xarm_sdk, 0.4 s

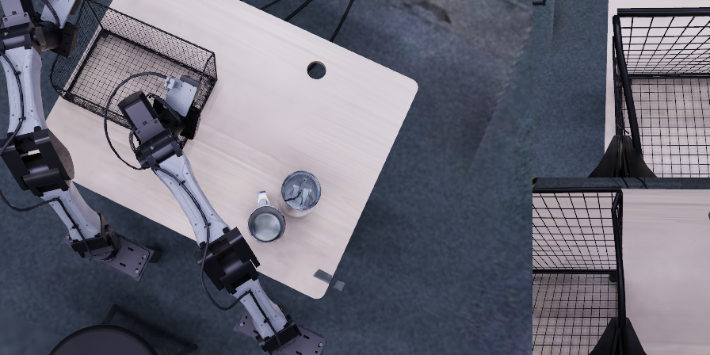R 378 179 174, 75 2 -66, 3 -100 0, 3. L 404 498 162, 50 1 -86, 3 -100 1, 3. Camera 108 -142 1496, 14 7 -99, 44 -90 0
right.set_servo_cartesian([378.1, 178.5, 174.0, 179.6, -48.8, 2.2])
right.set_gripper_position(26)
left.set_servo_cartesian([404.5, 498.4, 162.4, 179.6, -30.2, 2.0])
left.set_gripper_position(26)

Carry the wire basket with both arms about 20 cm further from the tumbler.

right.set_servo_cartesian([376.4, 183.1, 160.7, 180.8, -51.6, 0.6])
right.set_gripper_position(0)
left.set_servo_cartesian([414.3, 496.4, 149.8, 178.6, -34.5, 0.9])
left.set_gripper_position(0)
